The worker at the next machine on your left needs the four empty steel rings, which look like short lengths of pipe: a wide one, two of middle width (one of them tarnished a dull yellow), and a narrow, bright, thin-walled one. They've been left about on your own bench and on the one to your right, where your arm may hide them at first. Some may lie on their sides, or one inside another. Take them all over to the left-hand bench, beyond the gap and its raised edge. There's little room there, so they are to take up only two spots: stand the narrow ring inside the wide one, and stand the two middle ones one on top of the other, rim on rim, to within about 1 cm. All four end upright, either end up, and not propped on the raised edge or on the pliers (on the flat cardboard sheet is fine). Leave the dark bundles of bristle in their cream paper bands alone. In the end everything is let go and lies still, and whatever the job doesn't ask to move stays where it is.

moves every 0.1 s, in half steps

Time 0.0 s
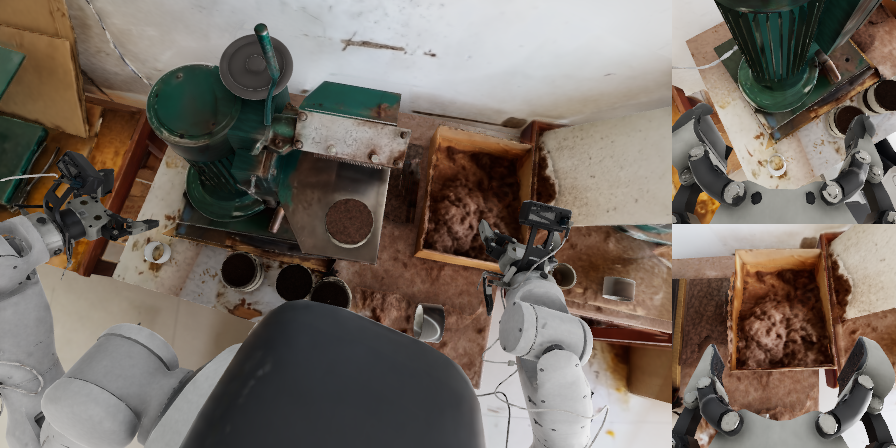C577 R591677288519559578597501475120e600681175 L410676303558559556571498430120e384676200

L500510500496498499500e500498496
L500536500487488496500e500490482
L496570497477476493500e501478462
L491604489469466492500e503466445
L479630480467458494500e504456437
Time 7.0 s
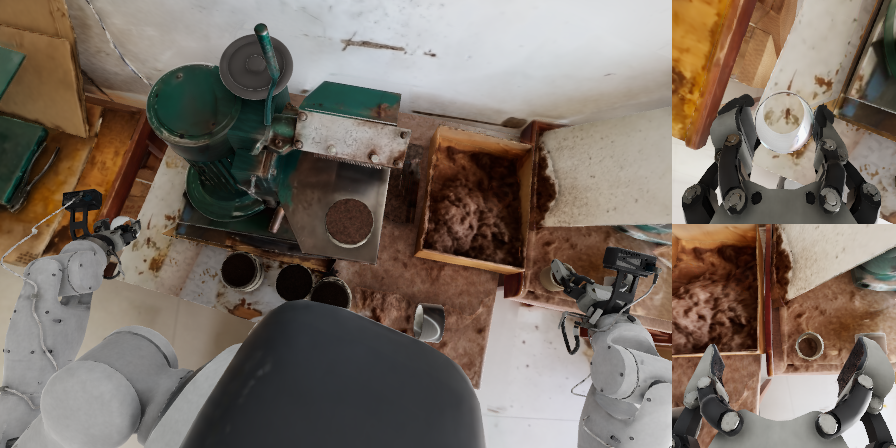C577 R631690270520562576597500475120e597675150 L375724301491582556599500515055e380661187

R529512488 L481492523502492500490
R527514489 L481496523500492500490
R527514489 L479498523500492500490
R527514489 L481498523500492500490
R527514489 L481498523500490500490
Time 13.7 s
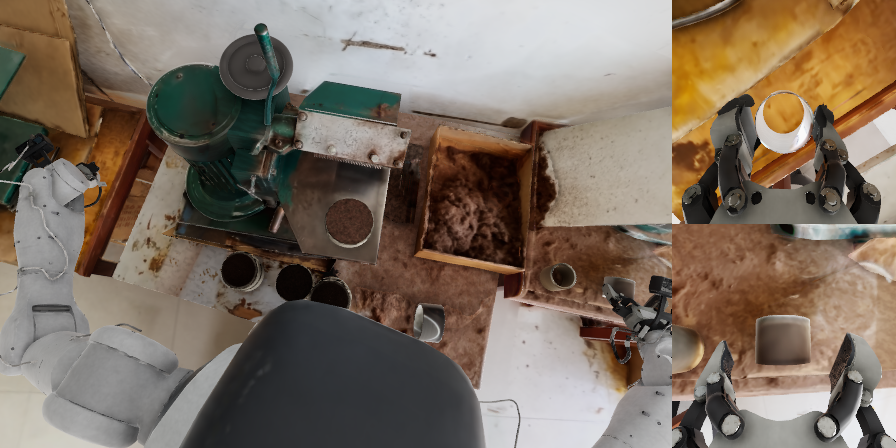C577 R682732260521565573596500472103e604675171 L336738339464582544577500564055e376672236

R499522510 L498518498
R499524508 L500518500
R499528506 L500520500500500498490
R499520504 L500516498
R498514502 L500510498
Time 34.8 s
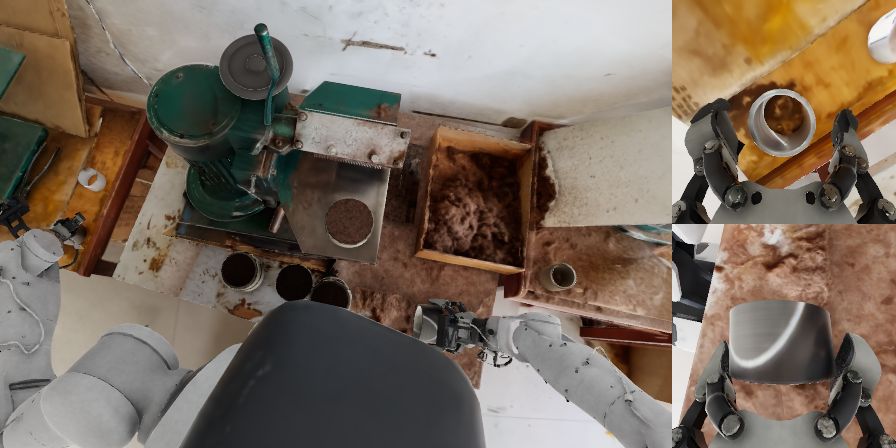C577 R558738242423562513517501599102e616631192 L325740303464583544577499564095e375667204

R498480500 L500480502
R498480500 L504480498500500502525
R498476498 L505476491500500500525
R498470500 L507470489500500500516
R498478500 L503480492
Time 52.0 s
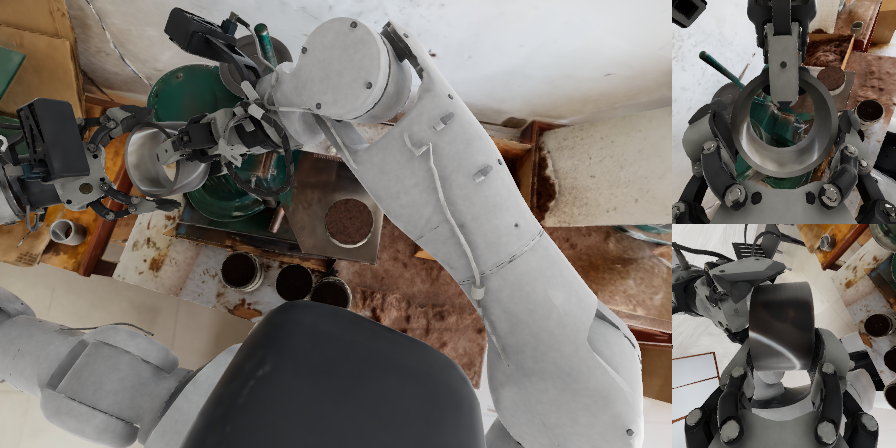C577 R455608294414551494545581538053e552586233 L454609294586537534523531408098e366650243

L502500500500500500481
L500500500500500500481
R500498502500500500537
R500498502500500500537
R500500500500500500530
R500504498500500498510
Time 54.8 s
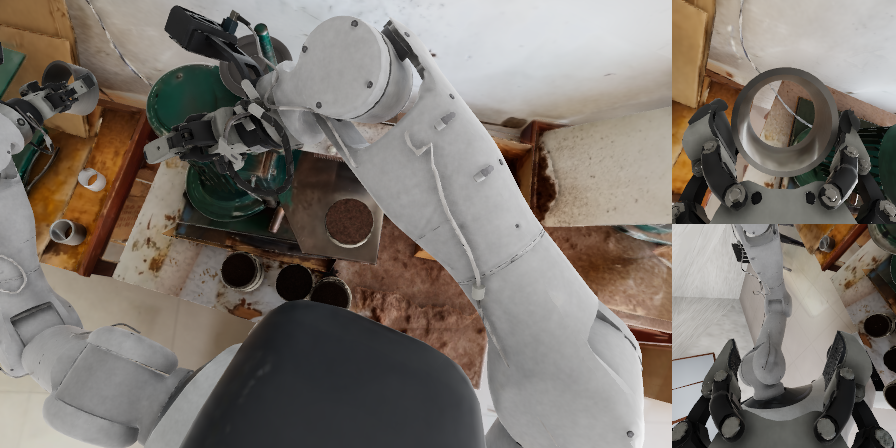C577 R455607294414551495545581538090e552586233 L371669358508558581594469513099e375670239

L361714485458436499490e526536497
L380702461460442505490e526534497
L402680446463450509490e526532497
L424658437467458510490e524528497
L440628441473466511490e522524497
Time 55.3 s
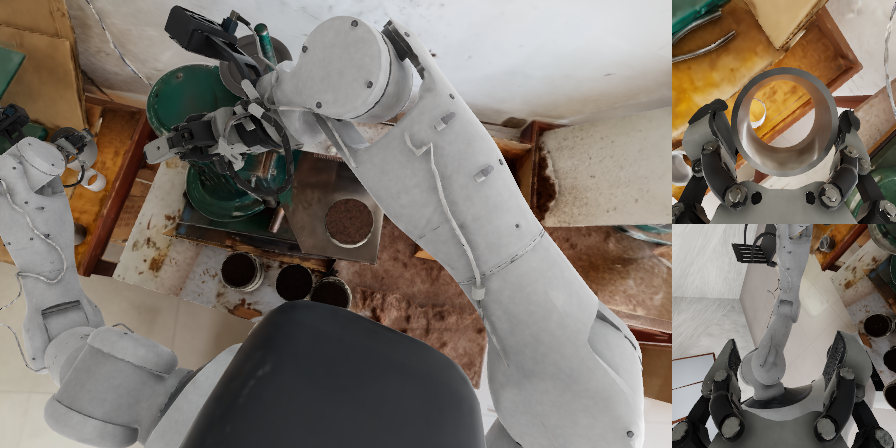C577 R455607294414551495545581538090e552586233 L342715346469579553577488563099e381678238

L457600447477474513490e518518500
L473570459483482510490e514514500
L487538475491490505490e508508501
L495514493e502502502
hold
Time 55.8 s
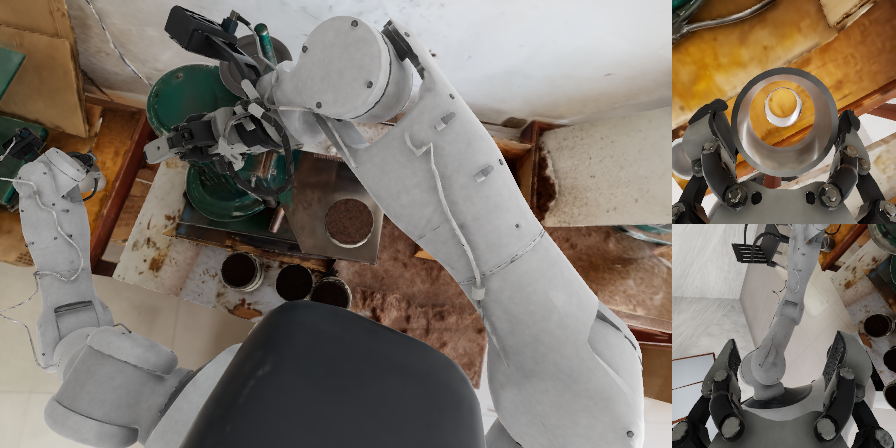C577 R455607294414551495545581538090e553586233 L337728339459582540570500572099e384680238

hold
hold
hold
R504498501500498502500e506504501
R519496506503498506500e523510505
R540488513508496513500e545520508
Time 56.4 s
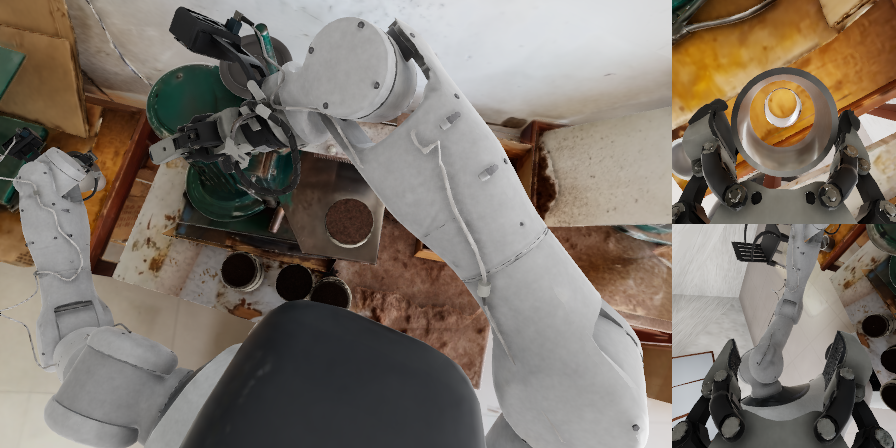C577 R458608295413550494543580541090e556588233 L337727339459582540570500572099e384680238

R565484520512494519500e570532511
R586486526515494522500e586548511
R606490529519496526500e602562507
R627500532524498527500e611578500
R648512536528502527500e616592490
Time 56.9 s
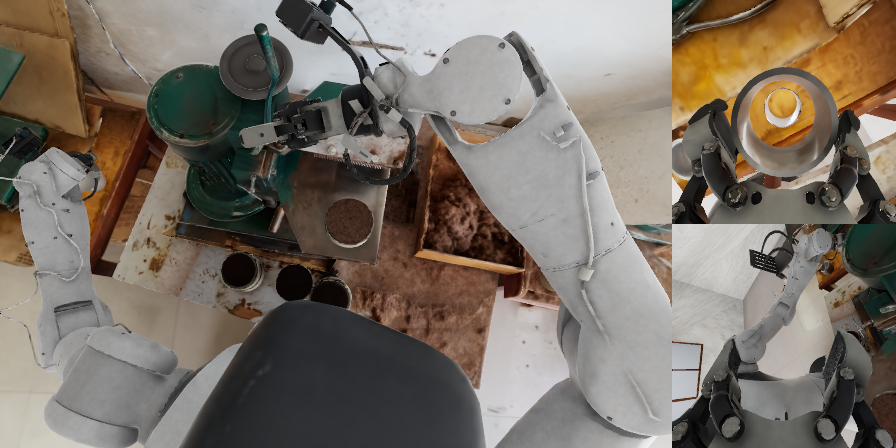C577 R483607302406534499527577558090e578601234 L337727339459582540570500572099e384680238

R666528536533506524500e616604475
R679544532536512518500e612610458
R691564525536516512500e603612441
R695580514535520504500e593608424
R698596501533524494500e581602407
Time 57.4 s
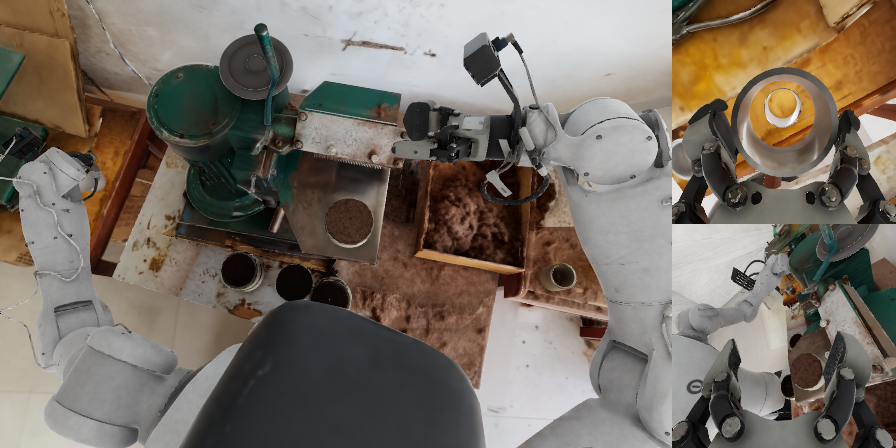C577 R529623308405525520531555578090e603627221 L337727339459582540570500572099e384680238

R692604484531526486500e568590397
R682608471526526479500e555574390
R668606459521524473500e541558392
R651596451516520470500e528542400
R631584449510518470500e519528411
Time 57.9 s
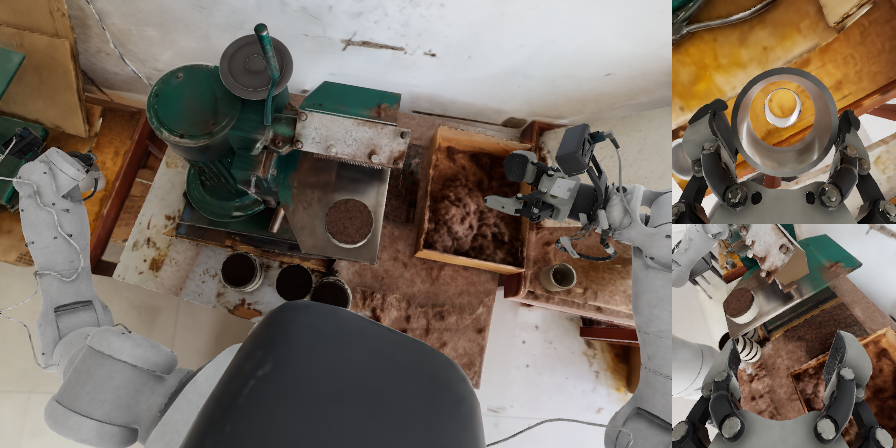C577 R572649300419540543556528578090e615642197 L337727339459582540570500572099e384680238

R605568453507514475500e513516426
R576550460503510479500e507510445
R545528474500506488500e504504467
R519508488e500502486
R506502497
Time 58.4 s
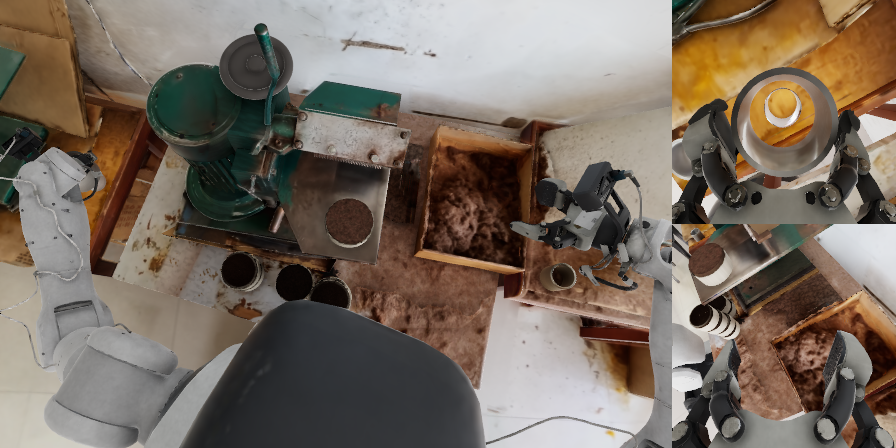C577 R585657293427549549563519575090e616644186 L337727339459582540570500572099e384680238

hold
hold
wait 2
R508506501e500502498
R525524503500508498500e499510494
R549552508498516496500e498518486
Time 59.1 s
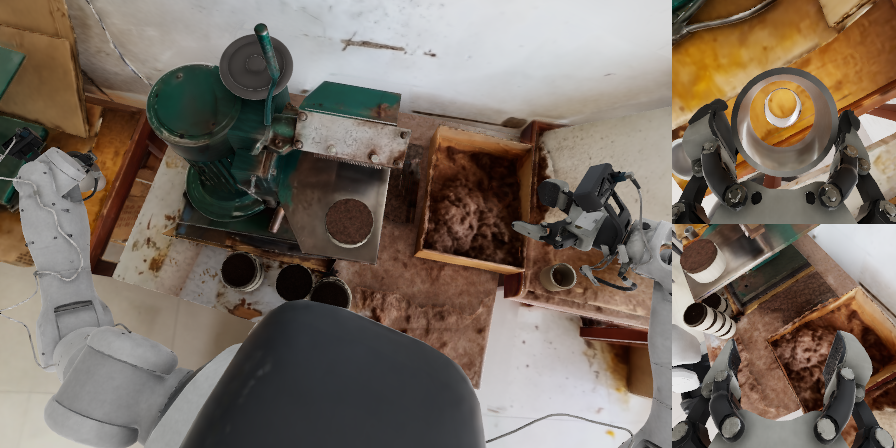C577 R588661294430550551566517573090e616646185 L337727339459582540570500572099e384680238

R571578505493524495500e498526480
R591602501491528493500e495530474
R605618489491532491500e494532468
R616634473488532487500e491532463
R622640457486532484500e491530461
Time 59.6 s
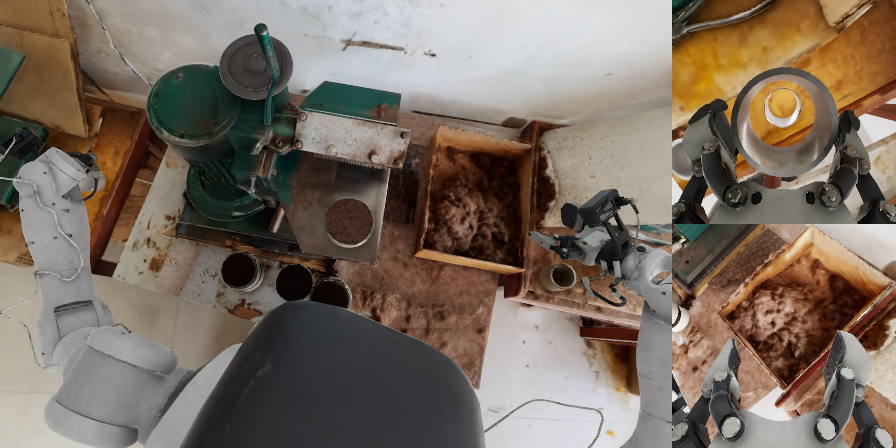C577 R613688292450560563584514553090e615653178 L337727339459582540570500572099e384680238

R621640438484530482500e491526459
R616634425481526480500e491522459
R606624416481522480500e491516461
R590604416484518482500e491512463
R575584420484514484500e492508469
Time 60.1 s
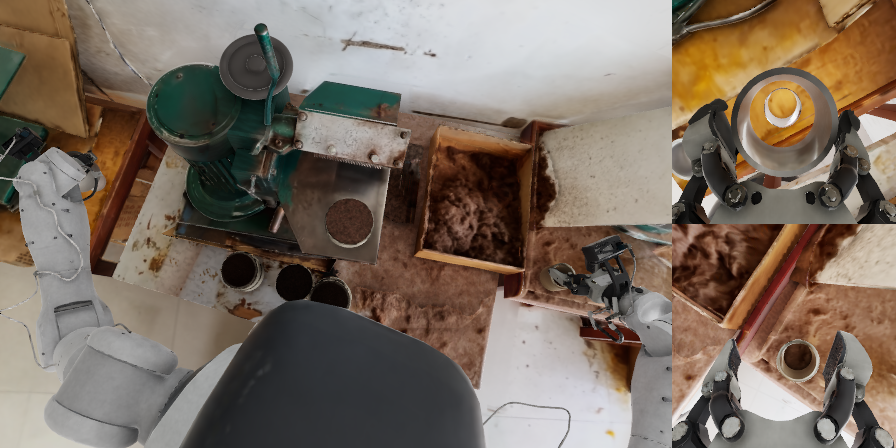C577 R639718273475576560594503535090e612658170 L337727339459582540570500572099e384680238

R557562436488510487500e495504476
R535536459493506493500e496500484
R516514482e499500494
R505502495
hold
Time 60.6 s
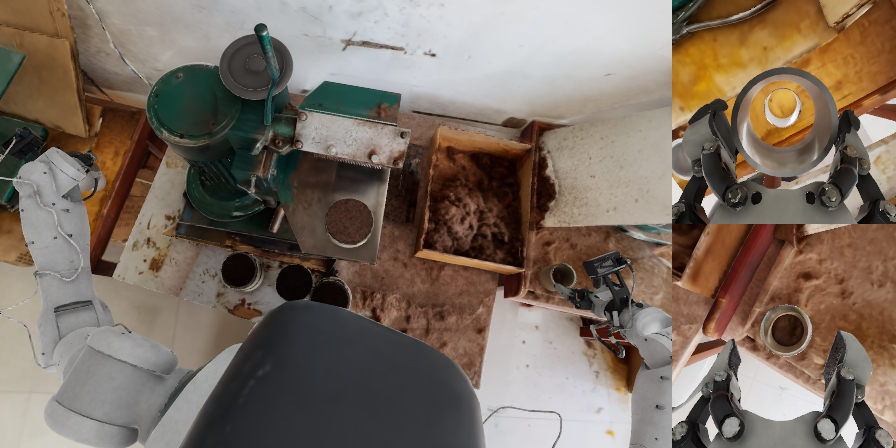C577 R645724267480579558595501532090e612659167 L337727339459582540570500572099e384680238

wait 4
R500510504500502500505 L496504500
R497520510500500500505 L494508503
R490526517 L492510503
R490520515 L494508503
R493518509 L498516500
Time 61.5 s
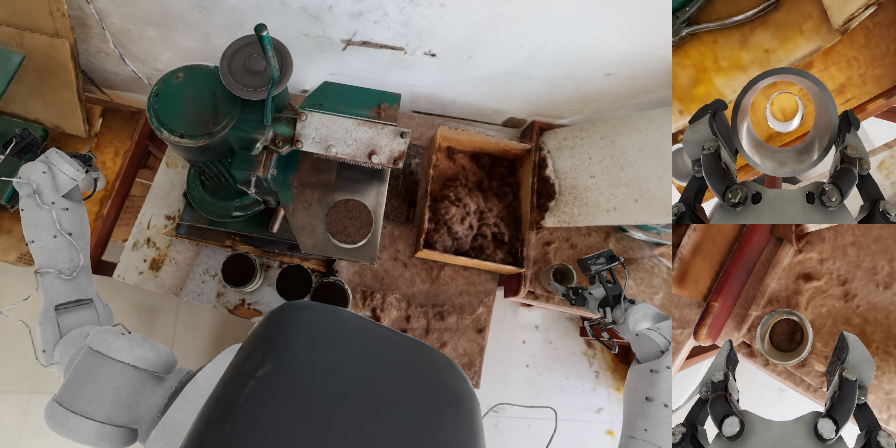C577 R644729269481579558595500531094e611661169 L335729339458582540569500572099e384681239

R497520506 L500526500
R495524507 L502534500
R493524507e501500510 L504534498
R493524507e503496510 L504532500
R496520502 L502530500
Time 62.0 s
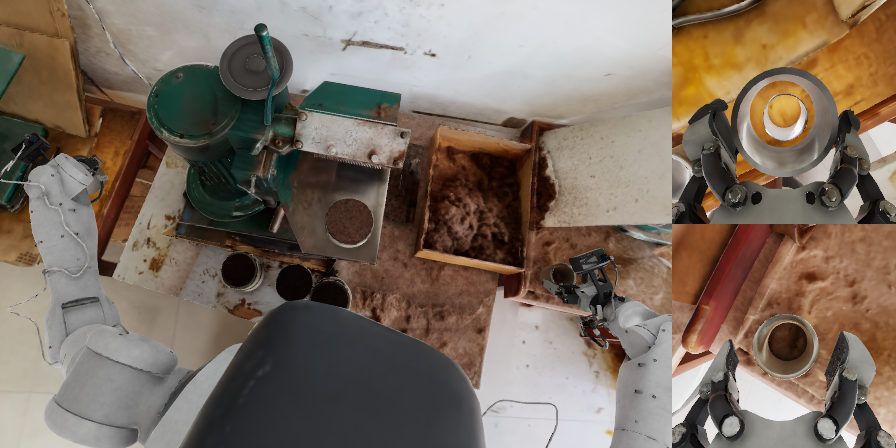C577 R644734270480579558595500531094e611663172 L335736340458581540569500572099e386682239

R500520502 L502530500
R497524504 L504530498
R495522505 L504526498
R494516503 L504520500
R494512503 L502516500
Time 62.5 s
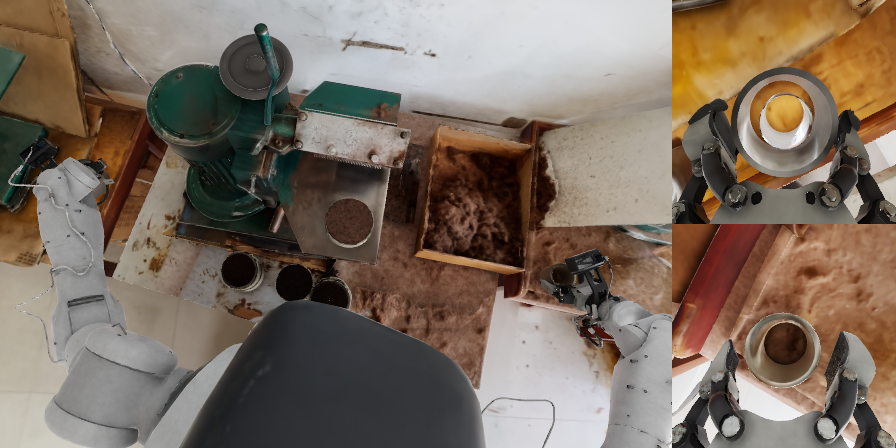C577 R644738270481579558595500531094e610664173 L335741340458581540569500572099e388683240

R496508502500500500460 L504510500500500498522
R494506503500500500460e504492501 L504506498500500498522
R496504500500500502469e504492501 L502502500500500500519
R498502498498500500483 L502504500
R498502500498500500483 L504504498
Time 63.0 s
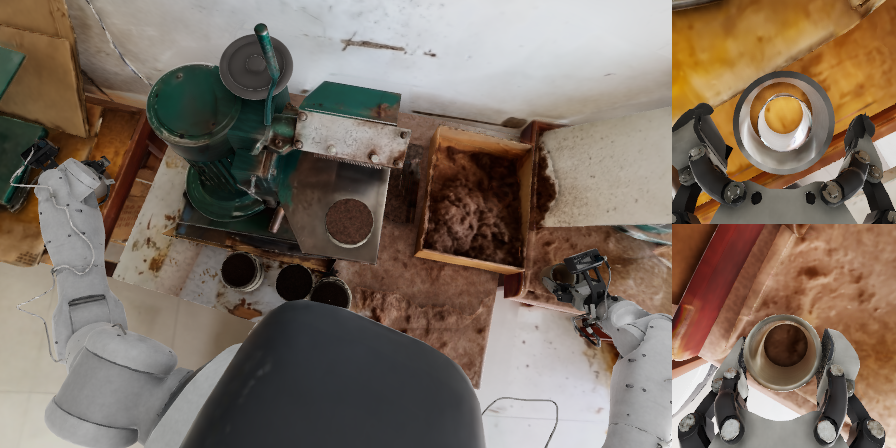C577 R644739271481579558595500531070e611663173 L335742340458581541569499572120e388683240

R496502499500500500483 L504504498
L502504498
R498490500 L500490498
R500478500 L500478498
R500480502 L498480500
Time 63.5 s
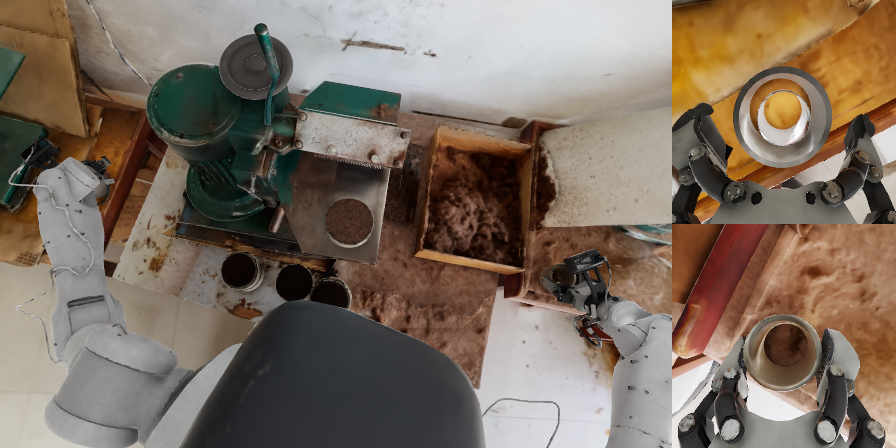C577 R643737270481580557595501531070e611662172 L336740339459582540569499572120e387683239

R502476504 L500478498
R500470504 L503476492
R502464504 L503468492
R502474504 L501476494
R502474504 L503478494
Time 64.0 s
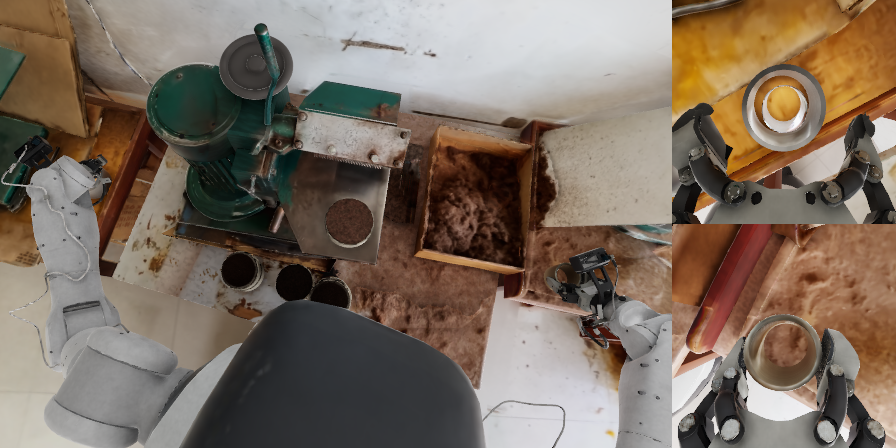C577 R643732270481580557595501531070e612660171 L337735338459582540569499572120e386683237

R502472504e508478497 L506478487
R505466505e508476497 L508474485
R502470502 L508476485
R500480502 L503486492
R500492502 L500494498
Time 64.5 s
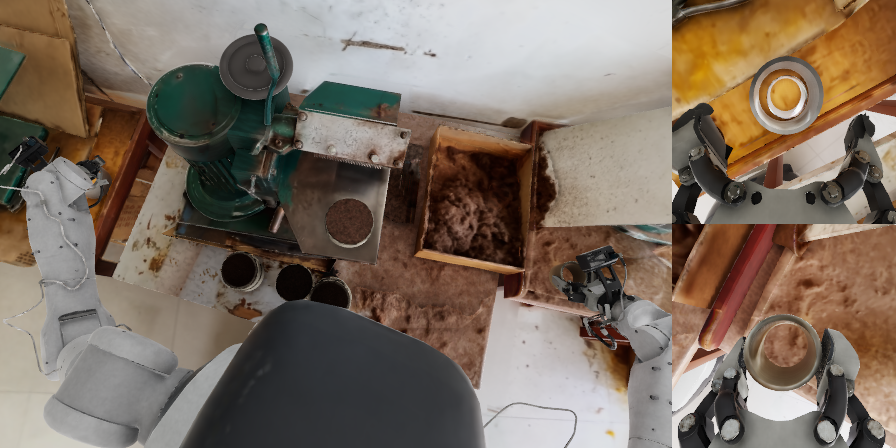C577 R643727270481579558595501531070e613656170 L339730335459582540570500572120e385682234

R500496502
R500496502
R500496502
R502496502
R500496502
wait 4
L502496504502502498500e498498500
L514482514505504493500e498498502
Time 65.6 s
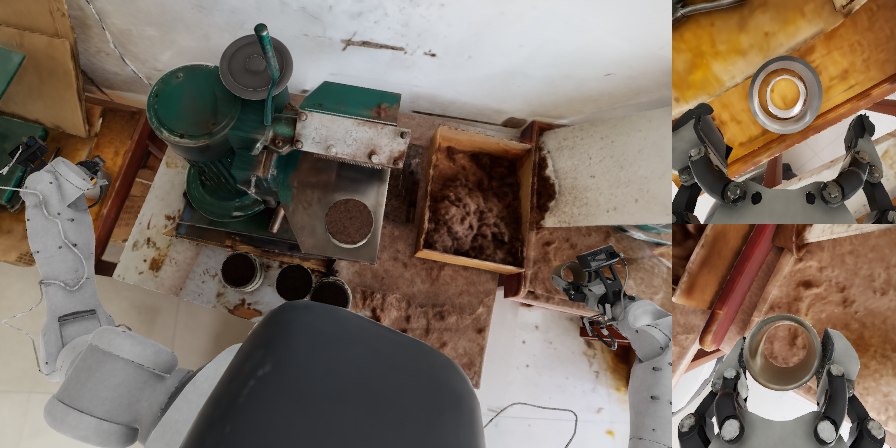C577 R643726270481579558595500531070e613656170 L339730335460582541570498572120e385682234

L530462531513508488500e497496504
L546436549520514483500e497496506
L560410557526518479500e495494507
L572384562531522476500e493492509
L584360562537528477500e493492509
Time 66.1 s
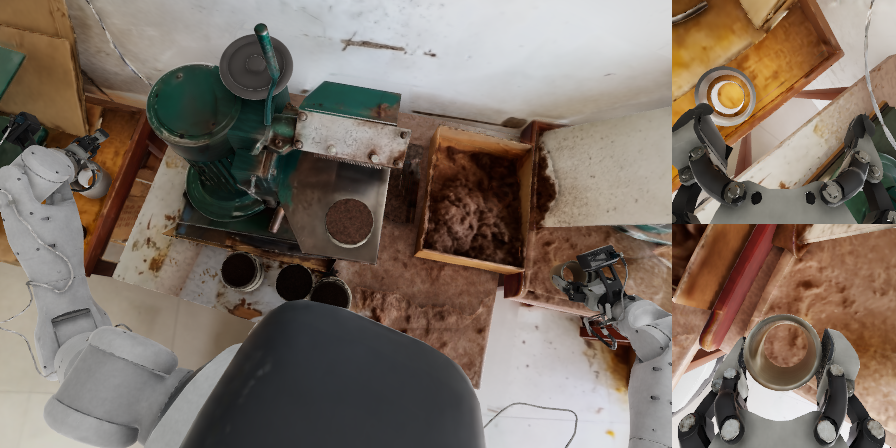C577 R643726270481579558595500531070e613656170 L355710348484577562577471557120e383681235

L598338554541534477500e493492509
L608316539544538478500e493490511
L613298520546542480500e491490511
L623288497549548486500e491488511
L625288470549550492500e491488511
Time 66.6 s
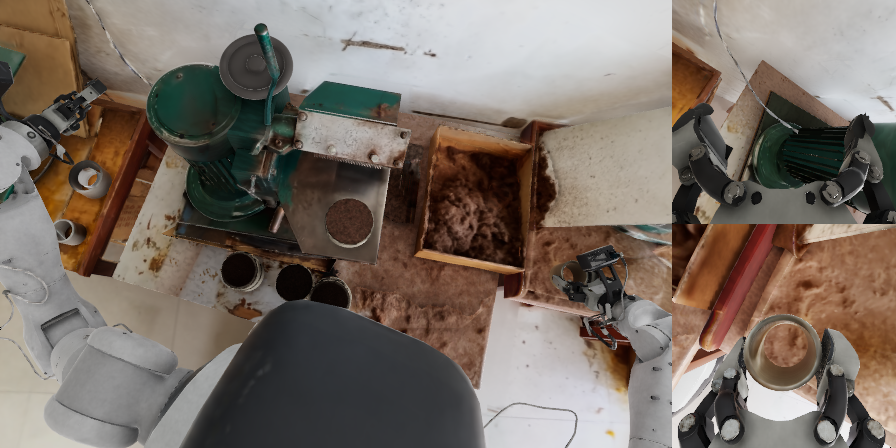C577 R643726270481579558595500531070e613656170 L386662353526546585581442507120e382679237

L630294443550552496500e491488511
L629306417548552500500e491488511
L626326396547550506500e491488509
L622350378546550510500e493490509
L615378369542548513500e493490509
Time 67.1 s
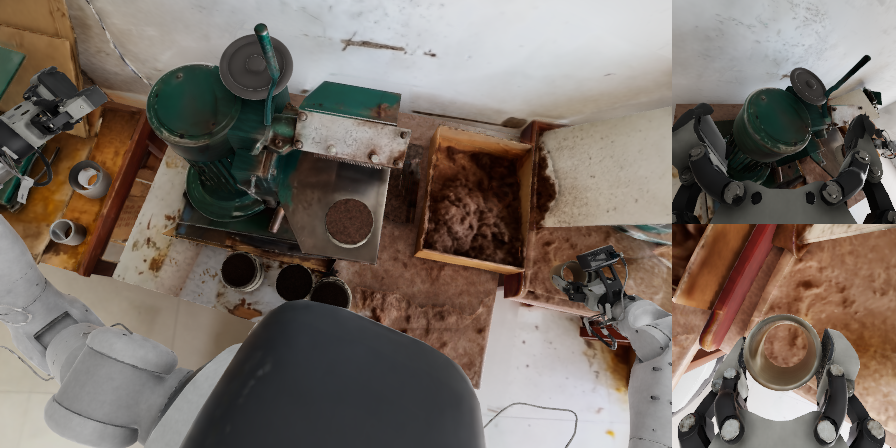C577 R643726270481579558595500531070e613656170 L419619327565514575571453447120e380676239

L602404368540542515500e493490507
L591428372536538518500e495490507
L580450381531534518500e495490507
L566468399526528517500e495492507
L552482417522522513500e496494502
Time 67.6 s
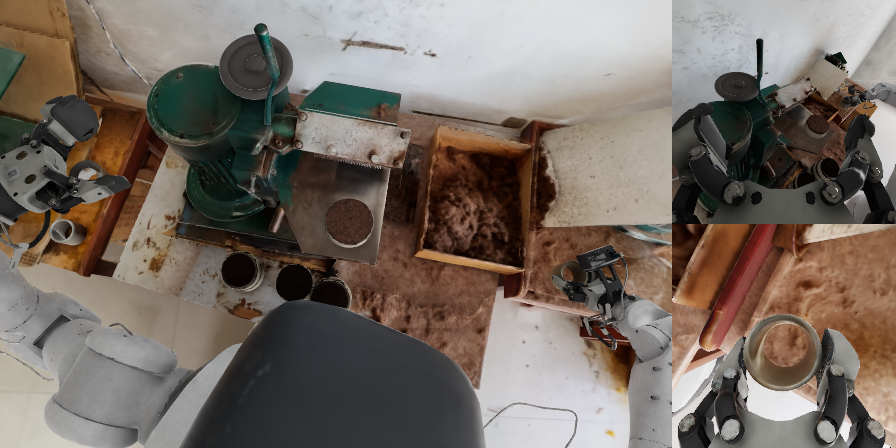C577 R643726270481579558595500531070e613656170 L440604298584507553553480418120e378674240

L537490439515516510500e498496502
L520494465509510507500e498496502
L508496487504504503500e498498502
L501498496
hold
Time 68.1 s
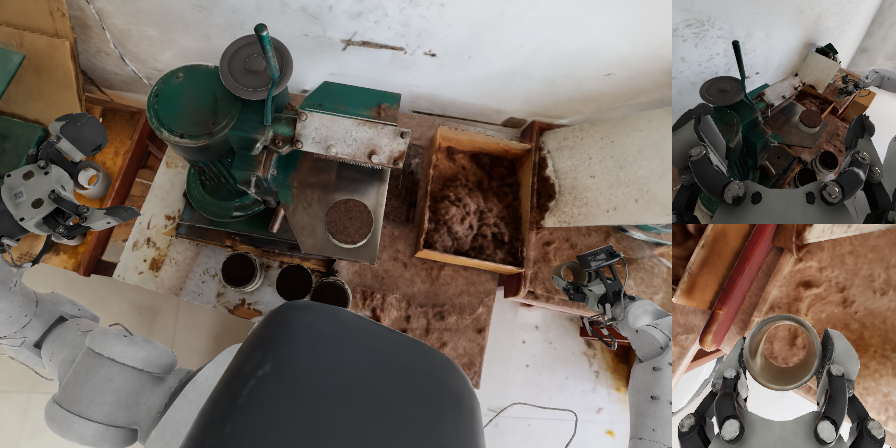C577 R643726270481579558595500531070e613656170 L443604291587507548549487414120e378673240

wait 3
R489478524504498501490e501504506
R457416578519498506490e500506516
R407326643538496513490e500510528
R359242663549488520490e499512540
R402322599534488512490e500508528
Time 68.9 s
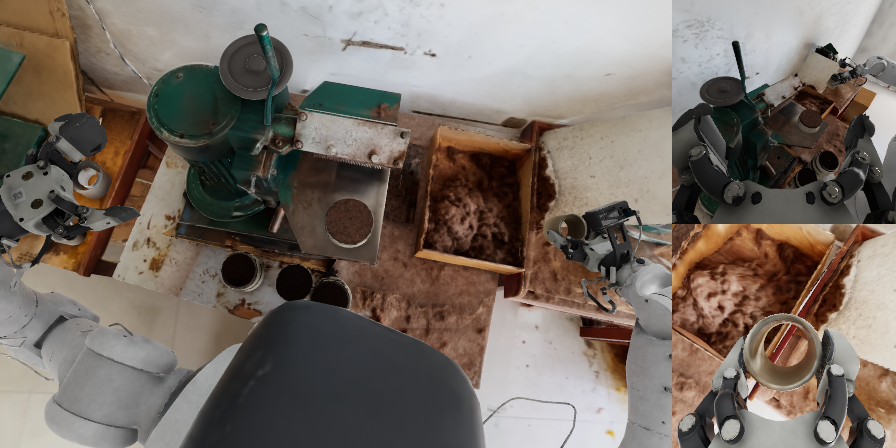C577 R627697292473565571594503533070e613658174 L443603291587507548549487414120e378673240

R386294571534484512490e500506530
R336236543536478518490e499506542
R369282529536478512490e500504532
R379316483527476507490e500502530
R354314448521470507490e499502536
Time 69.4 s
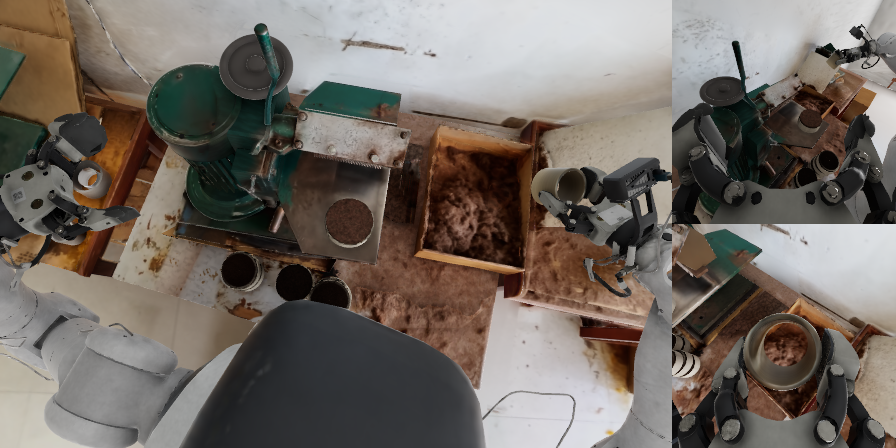C577 R593643299452540578586504551070e613659182 L443603291587507548549487414120e378673240

R346300429531466502490e499500538
R410388443518480498490e499500522
R465458474508492497490e499500510
R493490495
hold
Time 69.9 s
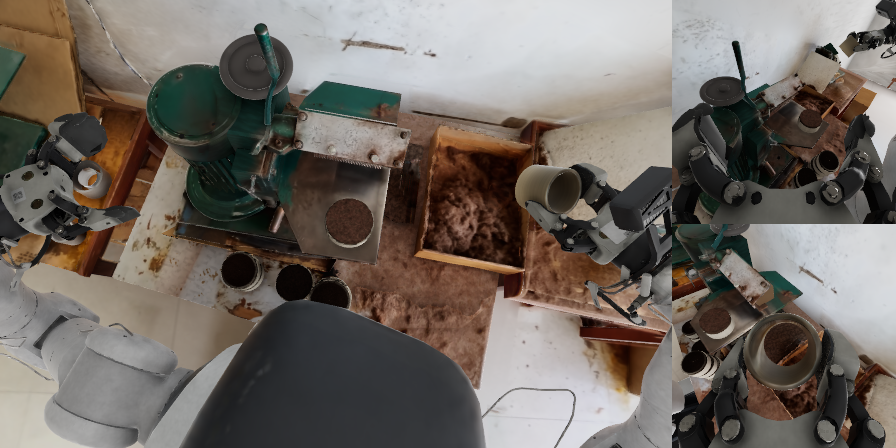C577 R576623290442532575579497561070e612659187 L443603291587507548549487414120e378673240

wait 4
R488498503499498506490e499504506
R459492509499490520490e492512519
R418482518499478542490e484526536
R384472527496468563490e474538554
R365460529488462578490e462546569
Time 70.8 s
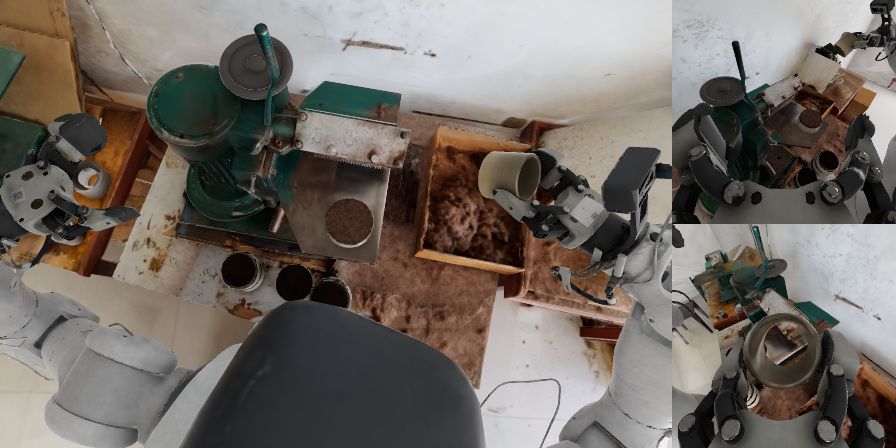C577 R558617293423509563563524574070e608664195 L443603291587507548549487414120e378673240

R355448530481460589490e448552581
R351438533472456596490e432556587
R352442539460454598490e419554591
R351452547447452595490e405548591
R339466548436450585490e392542586
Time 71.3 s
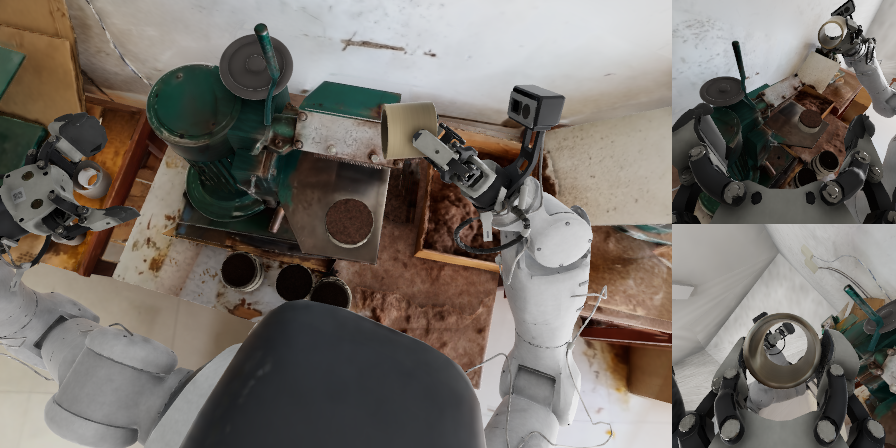C577 R521601304420454540489575565070e589676217 L443603291587507548549487414120e378673240

R320486545428448571490e381534579
R302500529426448556490e377524568
R285514507428446539490e376514558
R279518477435446524490e381506547
R286520452443448511490e390498536
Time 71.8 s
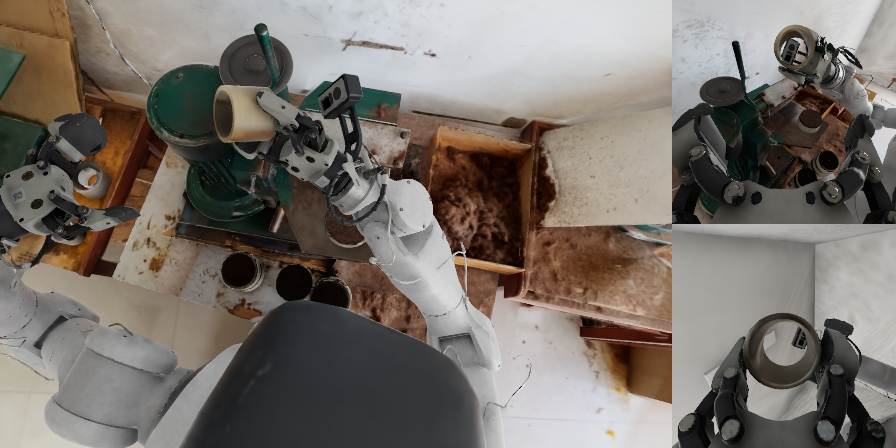C577 R470602306423448538442582494070e560681232 L443603291587507548549487414120e378673240

R308516433452454504490e402494524
R340514427464460499490e419492516
R381512434475470495490e441492509
R431508460485482496490e464494504
R472504483494492499490e486498502
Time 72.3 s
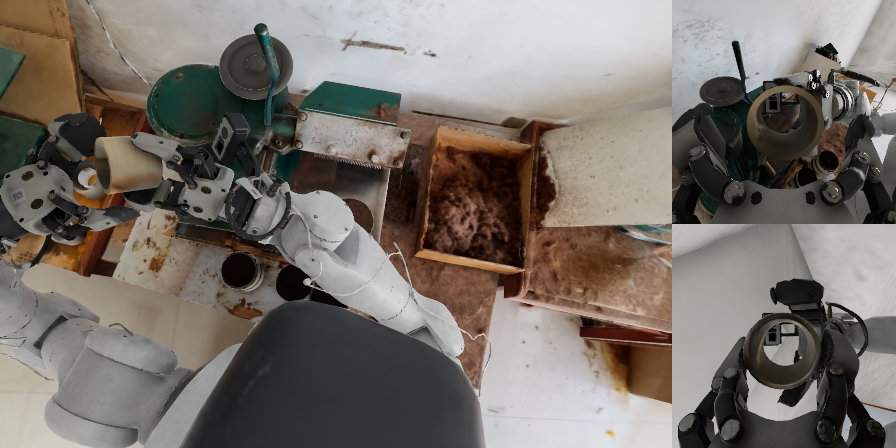C577 R440604292414458528450577460070e544679236 L443603291587507548549487414120e378673240

R492504499
R498506502
R498504500
R498504500
R498504500
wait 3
L500500500500500500460
L500500500500500500460
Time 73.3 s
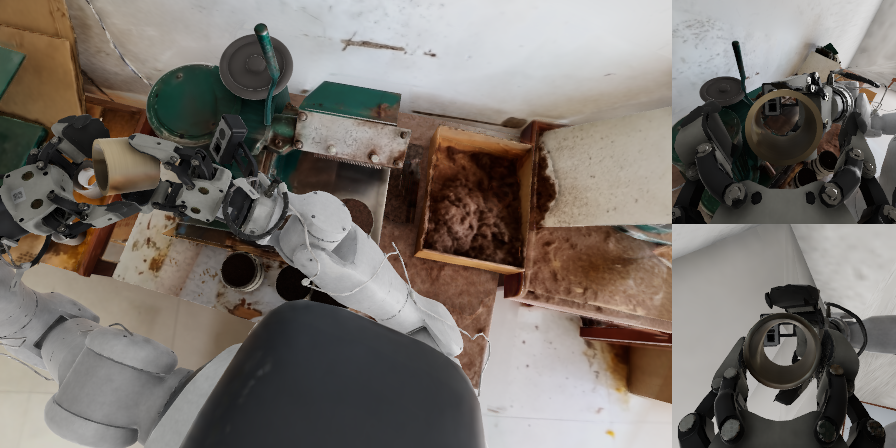C577 R440605292414458527450576460070e544679236 L443603291587507548549487414109e378673240

L500500500500500500460
L500500500500500500463
L500500500500500500475
L500500500500500500483
L500500500500500500483
L502500500500500500483
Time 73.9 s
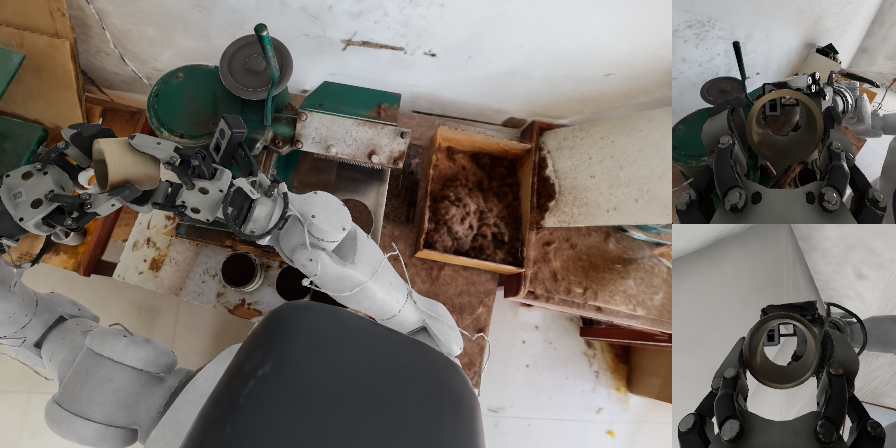C577 R440605292414458527450576459070e544679236 L443603291587507549549487414070e378673240

R500500500500502500540
R500500500500502500540
R500500498502500500540
R500500498502500500522
R500500500500500500509
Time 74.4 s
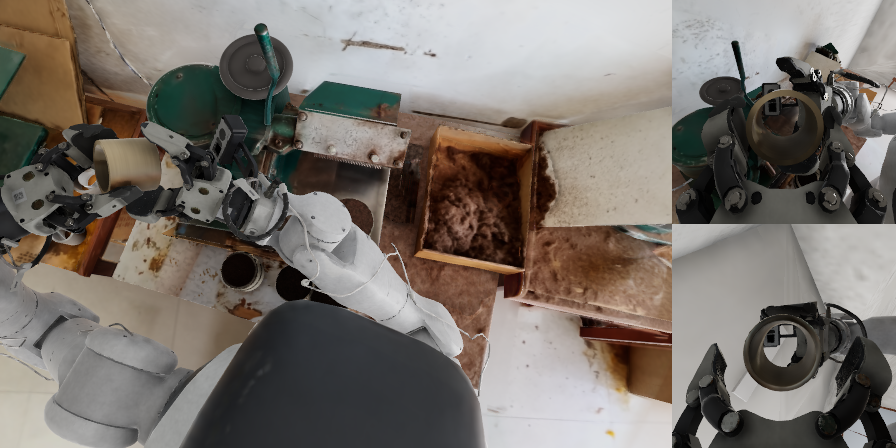C577 R440605292414458528449576460117e544679236 L444603291587507548549488414070e378673240

hold
hold
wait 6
L495502507498498498490e502502498
L483508526493492495490e501504494
L465518555487484492490e502508486
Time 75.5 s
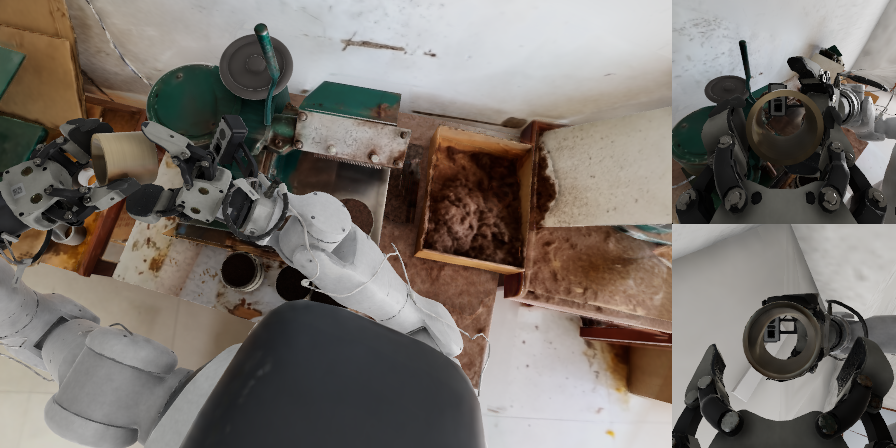C577 R440605292414458528449576460119e544679236 L441604295585507552553484416070e378674239

L445532579478476489490e503510479
L426550598472468487490e503512473
L407572610468460488490e504512465
L387600615464454488490e505514459
L371630611459450491490e506514455
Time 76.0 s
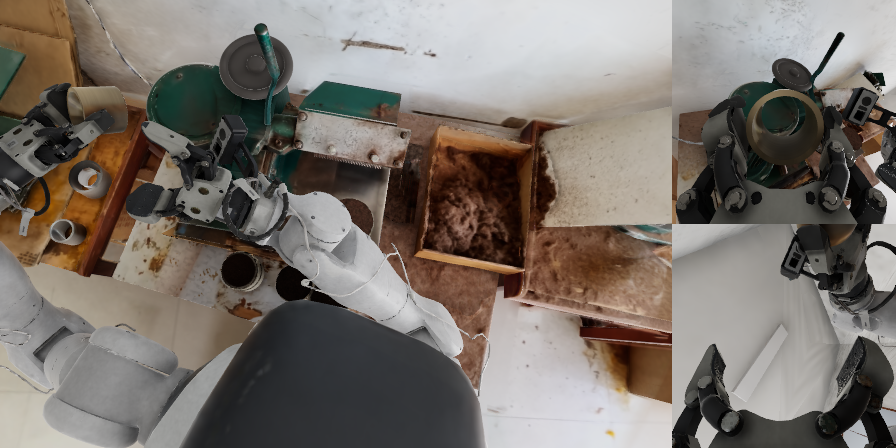C577 R440605292414458528449576460119e544679236 L418622322563517576575461447070e379677232

L355658599455446494490e506512451
L344682576453444498490e507510447
L337702547452442502490e507508445
L331714515451442508490e507504445
L332718479449446512490e507502445
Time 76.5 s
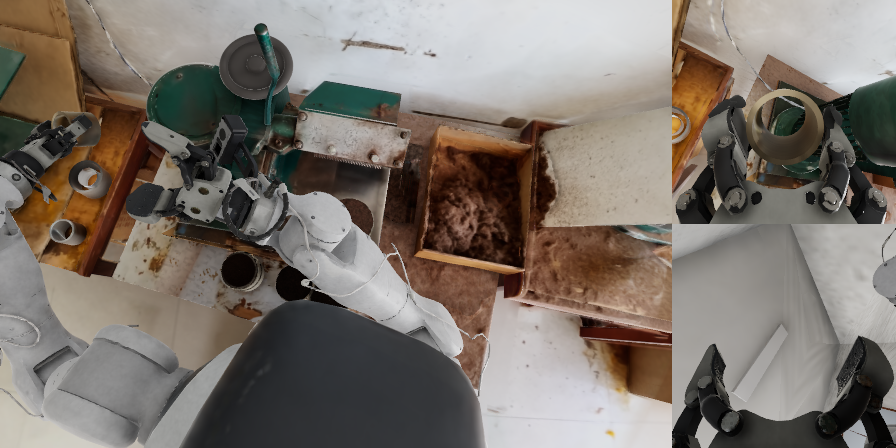C577 R440605292414458528449576460119e544679236 L376669336517552584589455510070e381679219

L338710446450450516490e507498445
L349694418452454520490e507496447
L363674400454458522490e508496451
L380648392458464519490e508494455
L400620394464472519490e507494461
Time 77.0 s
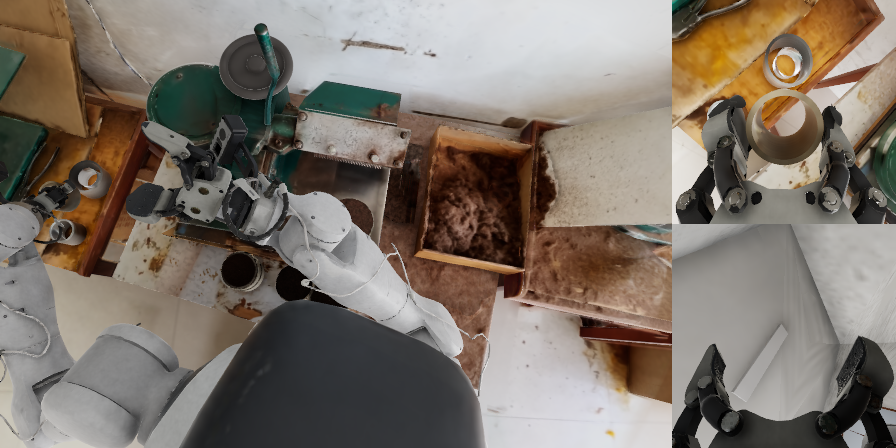C577 R440605292414458528449576460119e544679236 L339712314476579557582485556070e383678207

L421592403472478518490e508494467
L446564424479486513490e505494475
L470538451487492506490e502496486
L487516479494496501490e501498496
L497506494
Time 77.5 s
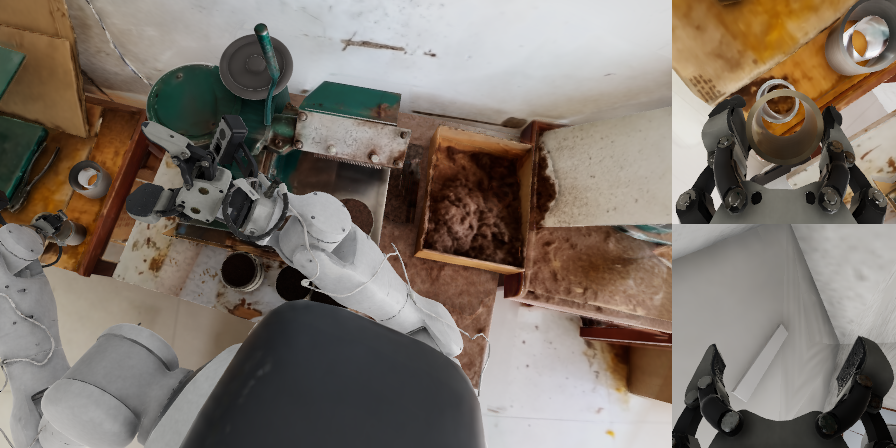C577 R440605292414458528449576460119e544679236 L329723301465583543577499564070e384677203

hold
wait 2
L492508501
L483514506
L485510508
L489514507
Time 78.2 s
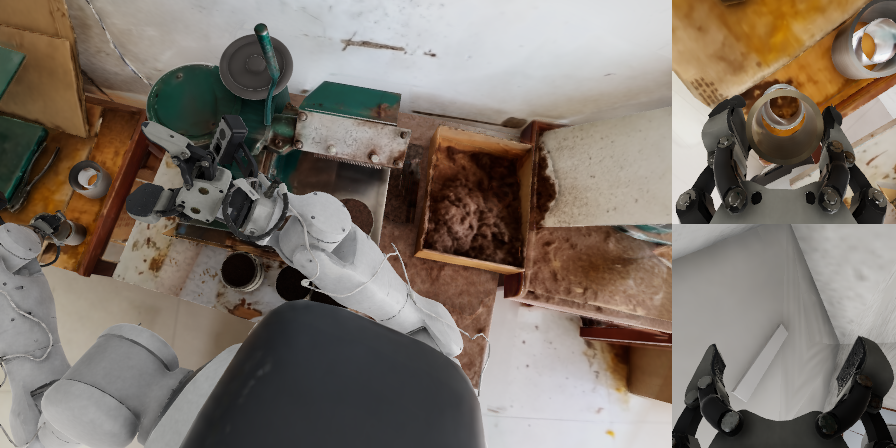C577 R440605292414458528449576460119e544679236 L326726302465583543576499565070e383677204

L489520507498500500490
L493520505
L497514504
L498508502
L498506500
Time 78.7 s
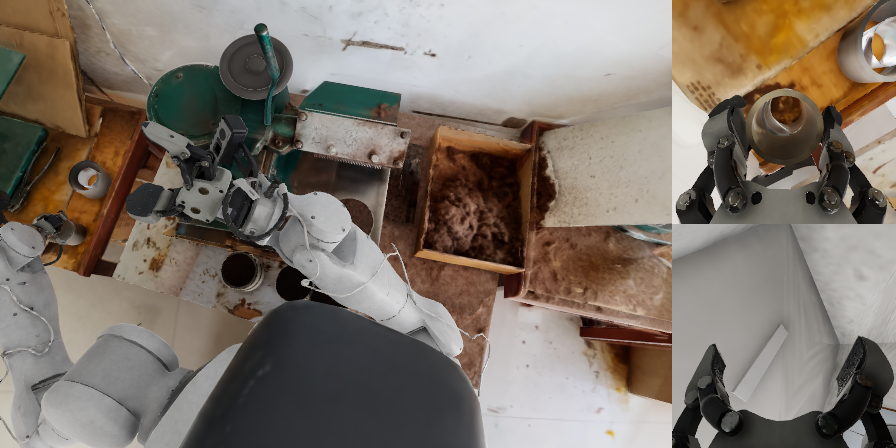C577 R440605292414458528449576460119e544679236 L325729303465584542576500565070e383677206

L500502502500502500529
L500502502500502500529
L500500500500500500523
L500500500500500500505
hold
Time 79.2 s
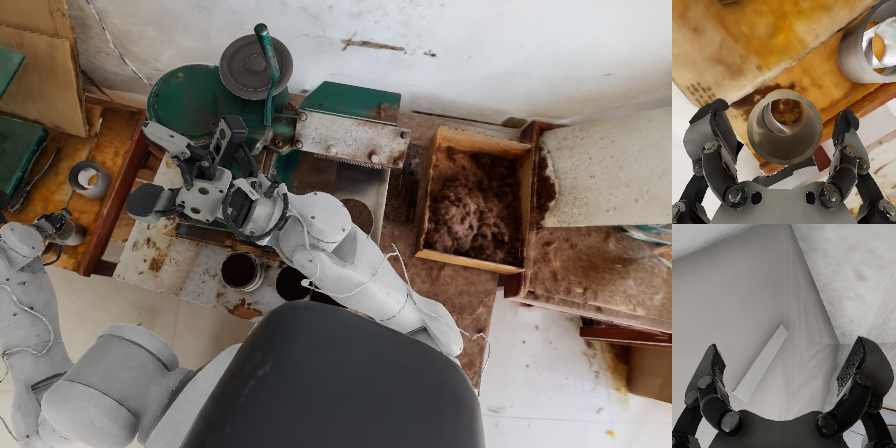C577 R440605292414458528449576460119e544679236 L325730303465584542577500564097e383677206

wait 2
L500488500
L500476500
L502468498
L503470494
L505470489
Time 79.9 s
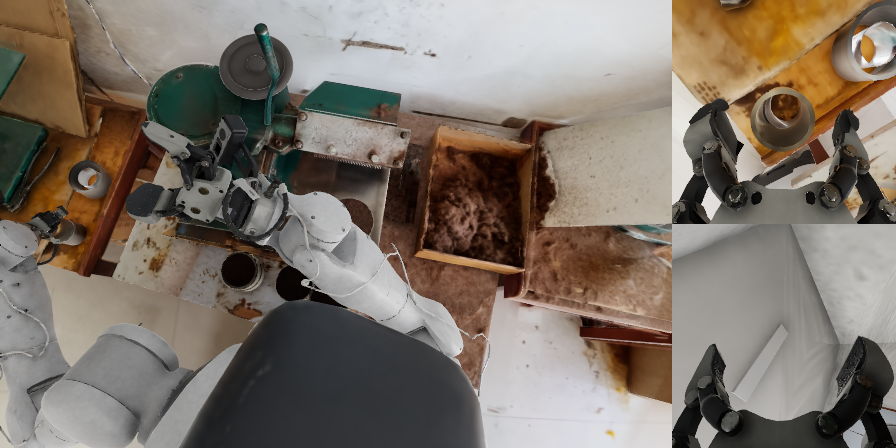C577 R440605292414458528449576460119e544679236 L326724302465584542577500564097e382676205

L503480492
L505482489
L508480485
L510476483
L508476483
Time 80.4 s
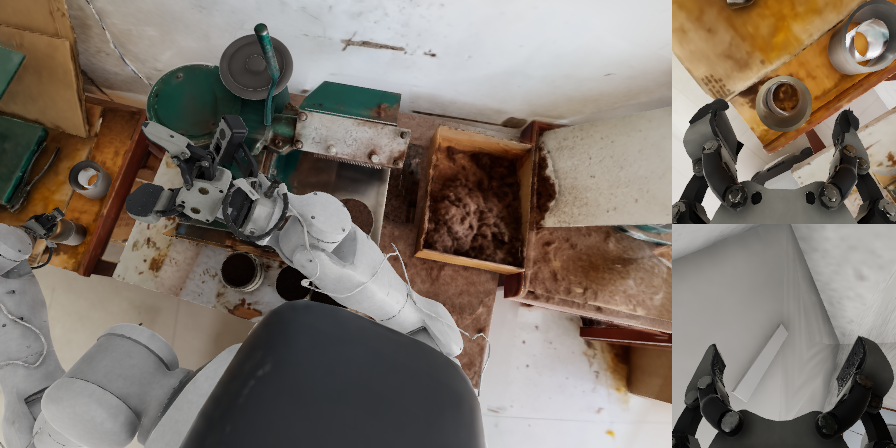C577 R440605292414458528449576460119e544679236 L328719299465584542577500564097e382675202

L508476485
L506476485
L508474485e491476477
L508474483e489472475
L504474485
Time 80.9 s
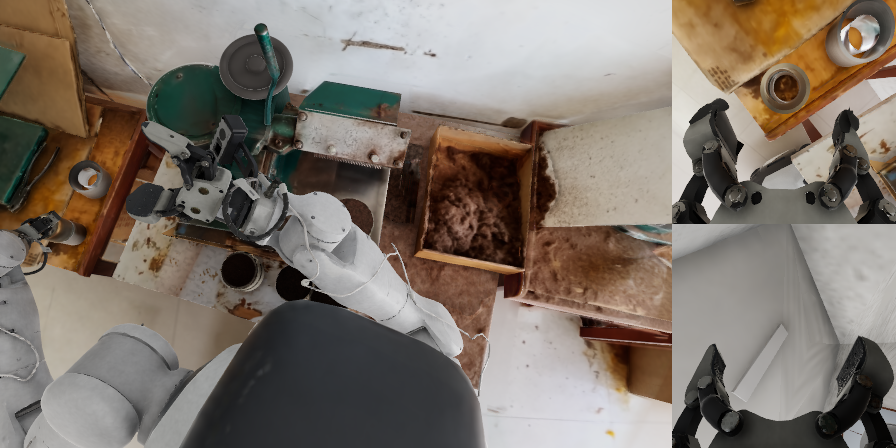C577 R440605292414458528449576460119e544679236 L330713296465584542577500564097e381671198

L501484492
L500494496
hold
hold
hold
